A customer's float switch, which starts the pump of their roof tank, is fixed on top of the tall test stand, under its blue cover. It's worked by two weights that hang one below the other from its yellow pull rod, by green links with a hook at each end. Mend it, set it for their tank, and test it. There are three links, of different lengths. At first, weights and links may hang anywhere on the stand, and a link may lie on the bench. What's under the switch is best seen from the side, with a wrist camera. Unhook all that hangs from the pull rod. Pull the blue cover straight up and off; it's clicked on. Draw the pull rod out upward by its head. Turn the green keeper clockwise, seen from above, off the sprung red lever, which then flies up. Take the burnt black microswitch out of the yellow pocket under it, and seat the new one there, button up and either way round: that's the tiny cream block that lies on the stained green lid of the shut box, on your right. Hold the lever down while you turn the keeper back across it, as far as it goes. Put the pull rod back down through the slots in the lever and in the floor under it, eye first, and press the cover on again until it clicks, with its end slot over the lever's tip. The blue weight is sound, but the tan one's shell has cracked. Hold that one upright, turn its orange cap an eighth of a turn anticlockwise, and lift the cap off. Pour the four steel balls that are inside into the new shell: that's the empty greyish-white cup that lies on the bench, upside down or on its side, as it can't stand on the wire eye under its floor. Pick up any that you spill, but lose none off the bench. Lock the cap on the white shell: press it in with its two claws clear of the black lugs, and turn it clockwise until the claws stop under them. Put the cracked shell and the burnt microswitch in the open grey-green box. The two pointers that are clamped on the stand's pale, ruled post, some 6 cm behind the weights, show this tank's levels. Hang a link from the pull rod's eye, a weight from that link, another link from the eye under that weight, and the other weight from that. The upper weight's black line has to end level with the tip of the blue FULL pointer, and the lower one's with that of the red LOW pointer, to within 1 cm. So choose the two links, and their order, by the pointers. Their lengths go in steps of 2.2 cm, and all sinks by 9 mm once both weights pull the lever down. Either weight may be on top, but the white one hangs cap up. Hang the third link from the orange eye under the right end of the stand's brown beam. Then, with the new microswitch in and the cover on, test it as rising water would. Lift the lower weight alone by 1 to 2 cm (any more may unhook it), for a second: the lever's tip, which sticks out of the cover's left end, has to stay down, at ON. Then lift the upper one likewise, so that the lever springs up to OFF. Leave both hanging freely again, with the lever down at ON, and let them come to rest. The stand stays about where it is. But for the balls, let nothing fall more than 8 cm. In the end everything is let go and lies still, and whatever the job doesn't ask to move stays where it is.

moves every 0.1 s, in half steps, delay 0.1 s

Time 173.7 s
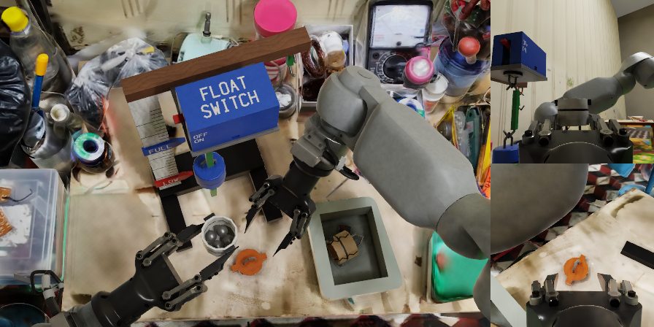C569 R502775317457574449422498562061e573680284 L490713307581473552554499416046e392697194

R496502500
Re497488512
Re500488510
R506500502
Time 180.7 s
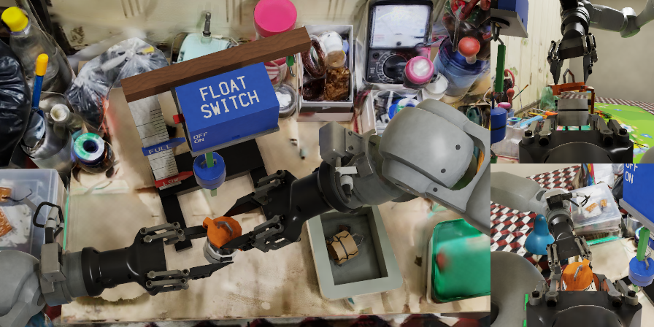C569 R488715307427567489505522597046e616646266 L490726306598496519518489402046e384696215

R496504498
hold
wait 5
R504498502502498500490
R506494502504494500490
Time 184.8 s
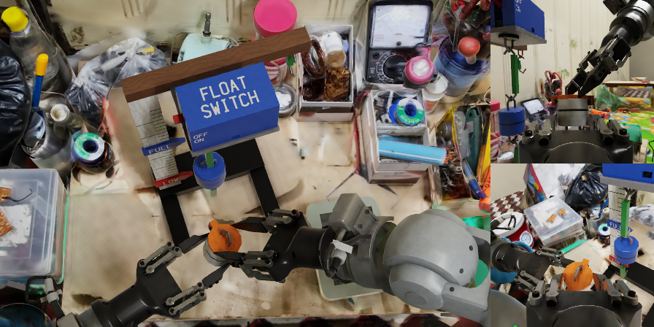C569 R488720306426563524545520587046e623644253 L489727307582498557557500418046e389694190

hold
R500498500500500500522
R500498502500500500522
R500498502500500500519
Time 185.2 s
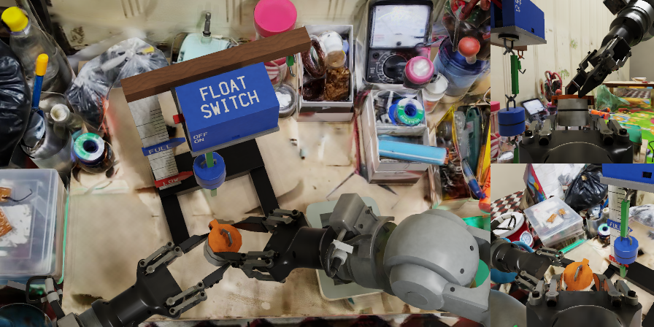C569 R488719306426563524545520587061e623644253 L489727307582498557557500418046e389694190

R500498502500500500506
hold
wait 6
R514488497502498500500
R528476491502496502500
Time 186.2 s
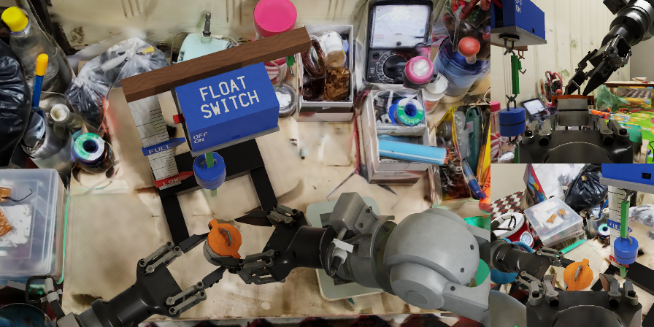C569 R488719306426563523545520587066e624644253 L489727307582498557557500418046e389694190

R524482497504484504500
R514494505506472508500
R509504514508468508500
R505510512508468508500
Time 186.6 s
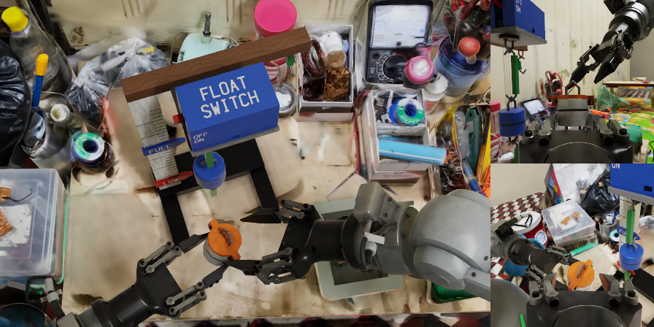C569 R492715305419558511526518595066e625641251 L489727307582498557557500418046e389694190

R502508510506468510506
R502510510506466508506
R501510512508466508506
R500508510508466510500
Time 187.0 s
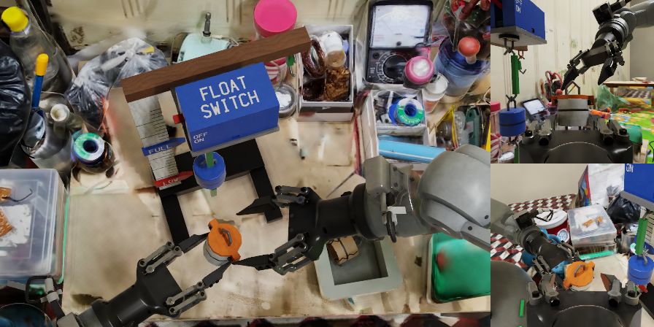C569 R492716306415552492500514599072e621644258 L489727307582498557557500418046e389694190

R500510508508466508500
R500510510508468508500e466532545
R498508510506466510500e462536544
R497508512506466510500
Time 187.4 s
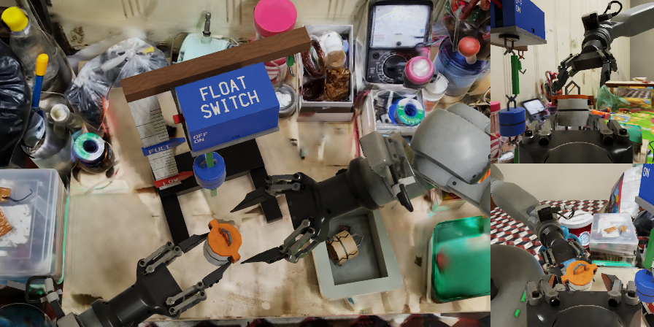C569 R492717306416547475476509597073e616648266 L489727307582498557557500418046e389694190

R495508514508468510506
R495506512508466510506
R492508508508468508505
R486510505508470508500
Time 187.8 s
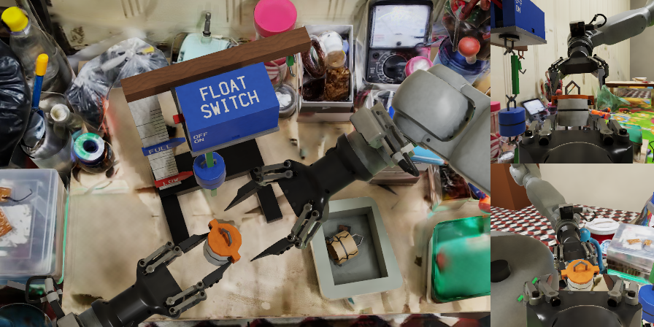C569 R492718307422542454450501587079e606653277 L489727307582498557557500418046e389694190

R482512497504482506500
R480512497
R484510491
R489510487e494490510
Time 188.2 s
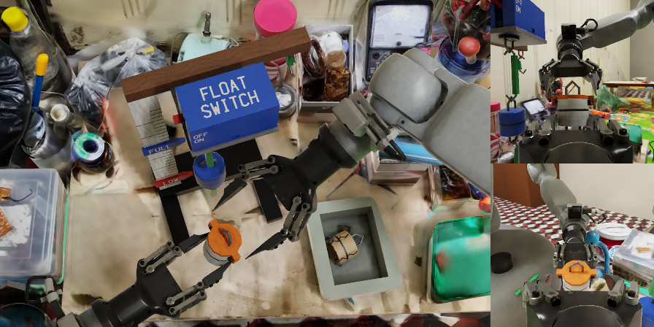C569 R489719307424541449444498583079e601655282 L489727307582498557557500418046e389694190

R489510485500498500500e493486512
R493510488
R491508488
R490506490
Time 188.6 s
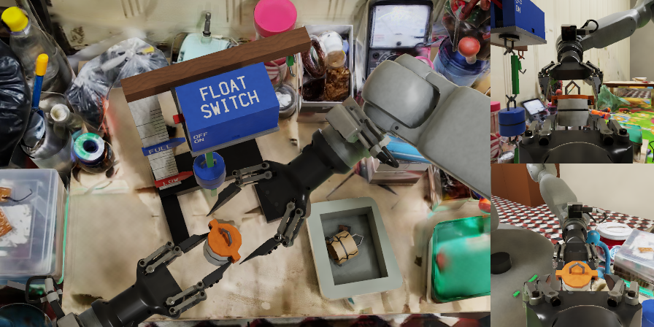C569 R487720305425541449443498582079e600653283 L489727307582498557557500418046e389694190

R492506490
R496506492e494492510
R498506494e494492508
R500504496
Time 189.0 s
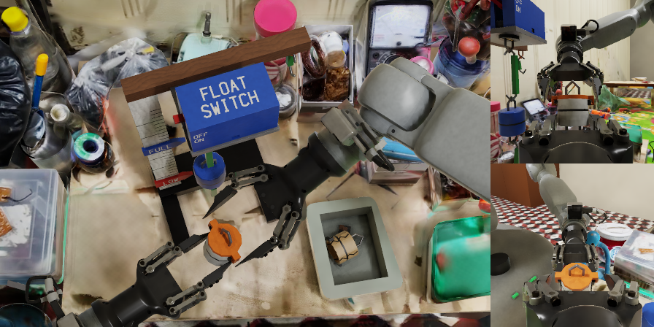C569 R486721305425541449443498582079e600653283 L489727307582498557557500418046e389694190

R500502496
R500502496
R500502496
R500502496
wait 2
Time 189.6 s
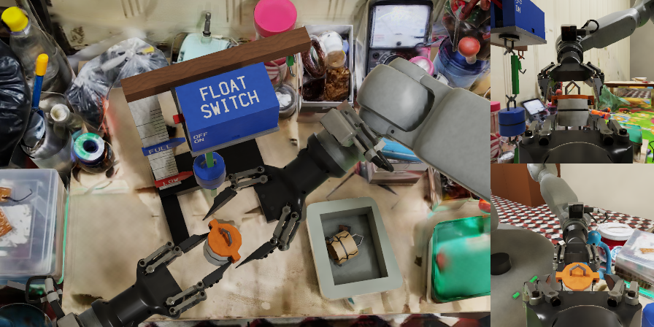C569 R486721304425541449443498582079e600652284 L489727307582498557557500418046e389694190

hold
hold
R500502500500498500460
R500502500500498500460
R498500500500500500460
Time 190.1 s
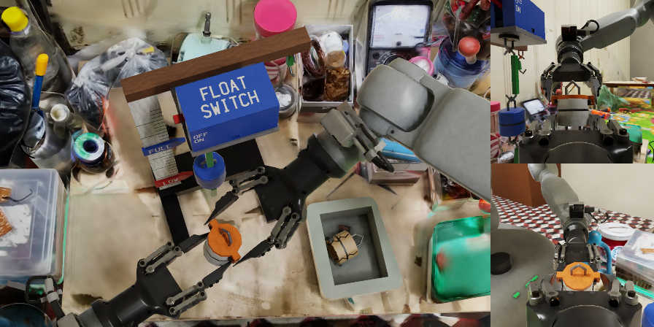C569 R487721304425541448442498582064e600652284 L489727307582498557557500418046e389694190

R498500500500500500460
R498500500500500500460
R500500500500500500460
hold
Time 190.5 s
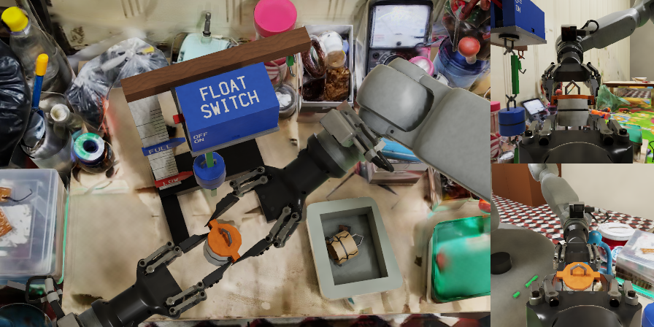C569 R487721304425541448442498582064e600653284 L489727307582498557557500418046e389694190

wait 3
L500498500502500500522
L500498500502500500522
L500500500500498500519
L500502500500498500506
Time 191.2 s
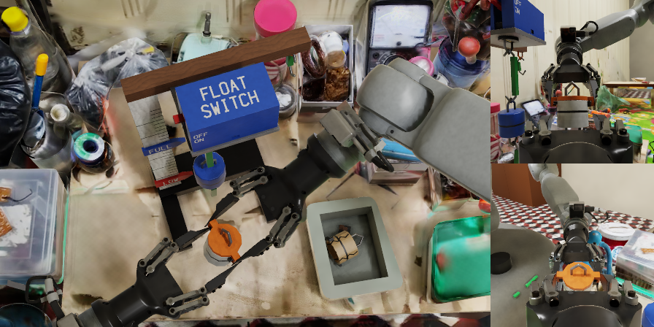C569 R487721304425541448442498582064e600653284 L489726307582498557557501418066e389694189

hold
L498502502
L498504502
L498504502
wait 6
R497518512500516500490 L475500483
